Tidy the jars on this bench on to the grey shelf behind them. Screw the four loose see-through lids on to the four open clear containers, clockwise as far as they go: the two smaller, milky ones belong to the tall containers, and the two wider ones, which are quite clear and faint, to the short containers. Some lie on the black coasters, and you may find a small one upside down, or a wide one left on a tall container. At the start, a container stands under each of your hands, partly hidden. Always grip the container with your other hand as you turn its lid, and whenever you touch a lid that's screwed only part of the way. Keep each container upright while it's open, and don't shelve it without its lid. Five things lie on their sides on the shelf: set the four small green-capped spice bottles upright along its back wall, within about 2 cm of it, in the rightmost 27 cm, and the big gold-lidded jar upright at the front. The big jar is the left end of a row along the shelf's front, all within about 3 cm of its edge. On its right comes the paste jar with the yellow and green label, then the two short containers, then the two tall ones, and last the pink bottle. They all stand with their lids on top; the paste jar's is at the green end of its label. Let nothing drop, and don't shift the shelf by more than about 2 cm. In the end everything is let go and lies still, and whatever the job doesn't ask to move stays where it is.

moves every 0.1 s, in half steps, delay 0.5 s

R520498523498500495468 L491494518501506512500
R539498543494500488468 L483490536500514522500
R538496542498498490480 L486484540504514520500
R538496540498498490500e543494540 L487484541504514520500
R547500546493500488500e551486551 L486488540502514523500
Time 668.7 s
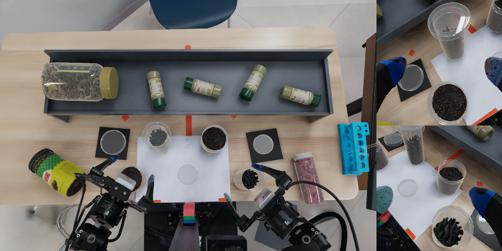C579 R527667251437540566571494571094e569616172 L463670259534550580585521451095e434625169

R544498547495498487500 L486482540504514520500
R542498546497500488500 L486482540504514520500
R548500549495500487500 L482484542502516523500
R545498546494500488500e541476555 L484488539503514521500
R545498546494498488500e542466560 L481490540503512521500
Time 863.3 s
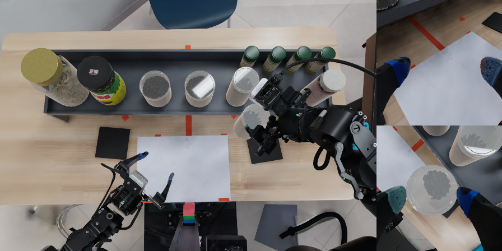C579 R537643286463587532566500575061e588609227 L476681261558533574579498439085e416629195

R527492559 L467488500491488505500
R524492551 L473488501494492504500
R524500542 L476488500496492505500
R521506539500498500490 L474490499496490505500
R516510532 L480492500496494505500
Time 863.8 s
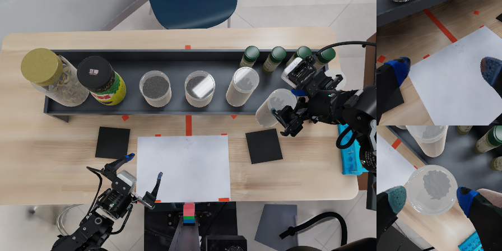C579 R549642294466588534571500570061e588608227 L469679261551540577584499445085e413623193

R513514519500498500490 L484492501496494503500
R512520512500496500490 L484492501496494503500
R511522510 L485492499496494503500
R506516507 L491494500
R503516504 L493496501
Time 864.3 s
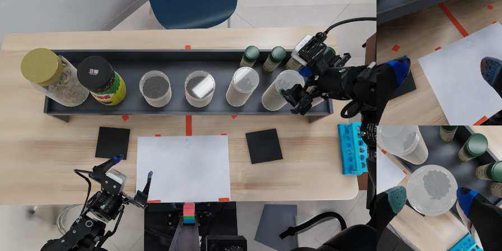C579 R554642305465587534571500571061e584611235 L462677260543546578588499452085e410617193

R501514503501498503490e504492497 L492496503499498502500
R499518502e504492497 L490496502
R504514502 L493494501499496502500
R504510502 L493496501
R504508500 L497496501
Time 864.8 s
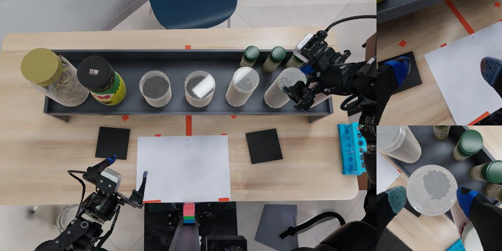C579 R556646307465587534569500572061e583611237 L459676260539549578590500455085e409614194

R504506500 L499498502
R504508497 L499498502
R504506497 L499498502
R504506497
R504506497
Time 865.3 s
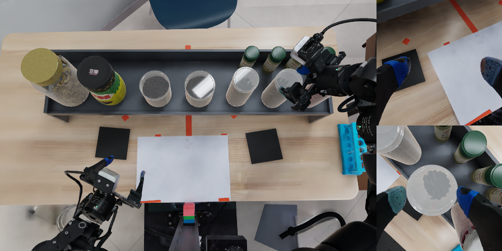C579 R556649308463586534568500573061e583611237 L457676260537551578590501457085e408613194

R503506499
R503506499
R503506499499500497534
R503506499499500497534
R498500499500500500525
R496492503501500503506
R496492503
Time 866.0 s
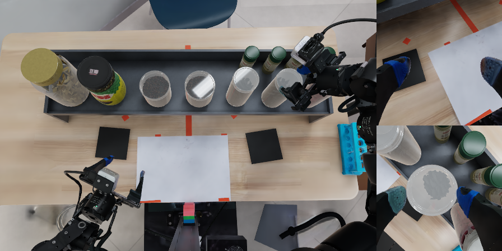C579 R556649308463586534568500573061e583611237 L457676260537551578590501457085e408613194

R499496502
R499496502
R502480496
R504464491
R486460498505504503500
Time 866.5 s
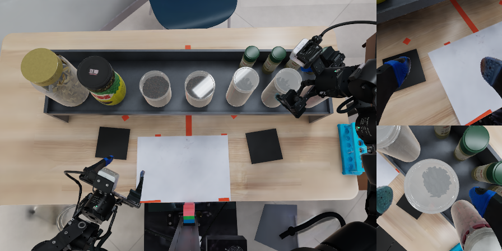C579 R556650307464587533568500573094e583611237 L457676260536551578590501457085e408613194

R467464504507504503500
R443470508507502503500
R430470511508504506500
R450482507505500504500
R454482505506502505500
